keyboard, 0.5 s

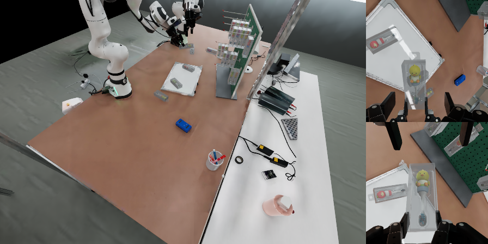R 24 604 1276, 65 75 -12, 51 -55 -66, 45. L 83 542 1347, 4 76 -65, 47 -58 -66, 77. Camera 876, 4 80 60, 100 -6 0

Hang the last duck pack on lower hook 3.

R> s1 x41
